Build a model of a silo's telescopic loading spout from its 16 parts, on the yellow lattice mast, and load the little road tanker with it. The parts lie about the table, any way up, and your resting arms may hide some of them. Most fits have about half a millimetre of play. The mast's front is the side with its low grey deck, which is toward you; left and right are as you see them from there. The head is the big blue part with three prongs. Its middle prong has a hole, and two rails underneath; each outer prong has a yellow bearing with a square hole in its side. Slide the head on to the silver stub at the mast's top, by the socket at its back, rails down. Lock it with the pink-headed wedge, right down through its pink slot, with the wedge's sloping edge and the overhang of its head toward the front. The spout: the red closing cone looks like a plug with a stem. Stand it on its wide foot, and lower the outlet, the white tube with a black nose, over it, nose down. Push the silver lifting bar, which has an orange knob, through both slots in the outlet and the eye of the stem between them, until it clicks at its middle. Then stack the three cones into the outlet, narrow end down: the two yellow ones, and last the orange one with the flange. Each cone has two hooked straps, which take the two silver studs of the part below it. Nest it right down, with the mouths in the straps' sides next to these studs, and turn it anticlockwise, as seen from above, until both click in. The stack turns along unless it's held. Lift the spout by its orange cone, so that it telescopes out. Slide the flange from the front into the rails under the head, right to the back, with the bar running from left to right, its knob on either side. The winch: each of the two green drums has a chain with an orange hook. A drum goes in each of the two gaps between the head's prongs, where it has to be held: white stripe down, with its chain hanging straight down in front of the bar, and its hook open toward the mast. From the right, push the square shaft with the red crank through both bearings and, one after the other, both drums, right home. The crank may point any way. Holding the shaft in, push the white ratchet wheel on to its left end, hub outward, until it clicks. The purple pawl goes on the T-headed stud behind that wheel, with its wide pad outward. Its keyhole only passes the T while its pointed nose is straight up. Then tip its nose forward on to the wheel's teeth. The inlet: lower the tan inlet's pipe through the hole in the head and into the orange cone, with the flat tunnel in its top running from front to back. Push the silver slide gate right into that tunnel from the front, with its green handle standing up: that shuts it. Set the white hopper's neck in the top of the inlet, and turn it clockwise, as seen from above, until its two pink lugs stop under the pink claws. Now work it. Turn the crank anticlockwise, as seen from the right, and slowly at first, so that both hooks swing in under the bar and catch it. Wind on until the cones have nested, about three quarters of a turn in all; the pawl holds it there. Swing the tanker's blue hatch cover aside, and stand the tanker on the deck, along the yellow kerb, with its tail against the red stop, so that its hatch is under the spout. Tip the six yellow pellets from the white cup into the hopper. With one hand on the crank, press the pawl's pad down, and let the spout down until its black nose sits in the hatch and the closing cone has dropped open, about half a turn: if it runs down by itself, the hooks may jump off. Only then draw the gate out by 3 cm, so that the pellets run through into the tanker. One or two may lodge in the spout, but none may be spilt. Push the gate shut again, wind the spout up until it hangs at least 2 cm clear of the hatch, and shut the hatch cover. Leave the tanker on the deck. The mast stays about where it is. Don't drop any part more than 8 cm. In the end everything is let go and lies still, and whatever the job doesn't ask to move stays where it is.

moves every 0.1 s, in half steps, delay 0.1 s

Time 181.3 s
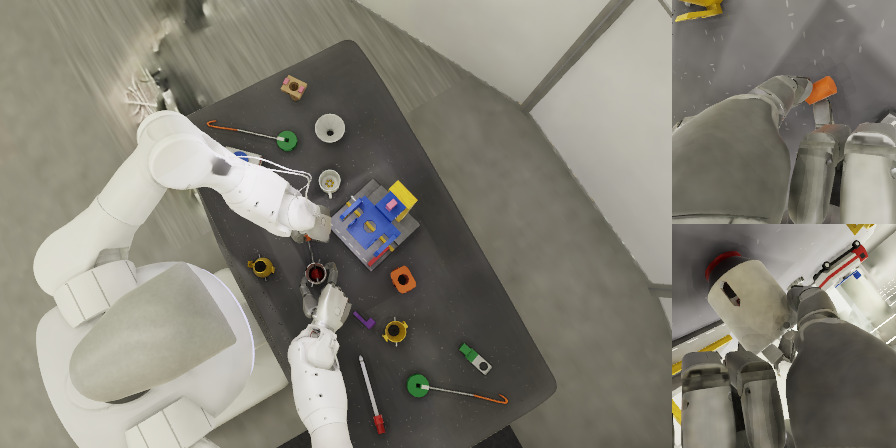C582 R485816261466571562412500452053e498742151 L480820286467594492591534523011e426703312

L501500491
L502500489
L501500491
L501500491
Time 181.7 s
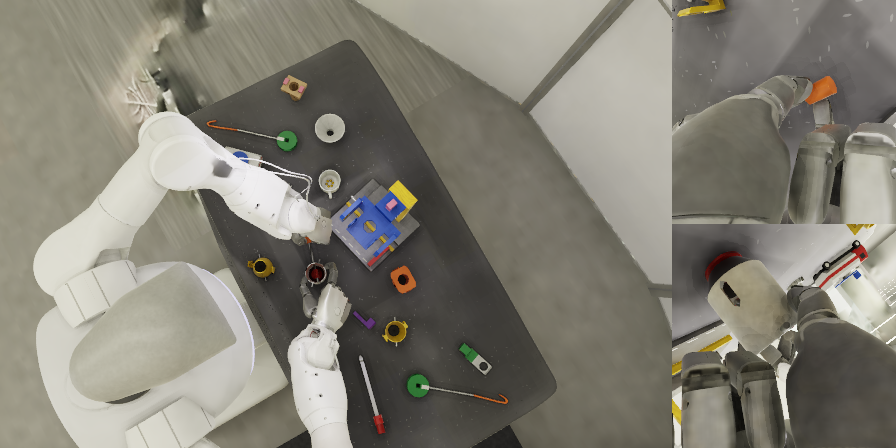C582 R485816261466571562412500452053e498742151 L480820285467594492591534523011e426703311

L502500489
L502500489
L501500491
L501500491
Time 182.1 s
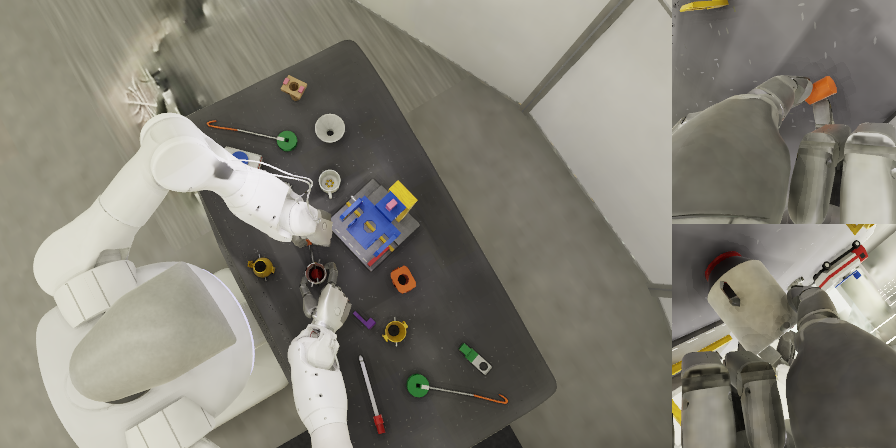C582 R485816261466571562412500452053e498742151 L481820283467594492591534523011e427703311

L501500491
L502500489
L502500489
L501500491
